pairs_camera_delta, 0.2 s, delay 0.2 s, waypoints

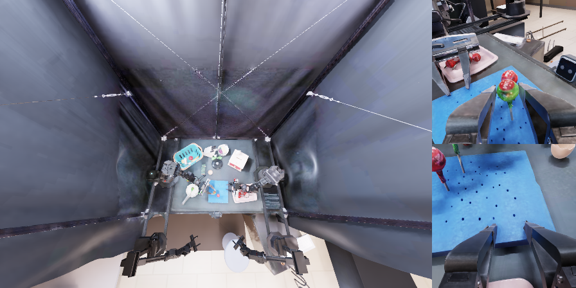R 106 405 1161, -89 6 45, 16 -89 43, 31. L -16 422 1081, 87 49 -6, -49 82 -31, 26. Camera 1246, 3 -44 -90

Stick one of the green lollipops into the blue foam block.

R: grip=-1 | L: position x=+0 y=+4 z=+7 rotation rx=+0.7 ry=+0.0 rz=+0.6 grip=-17
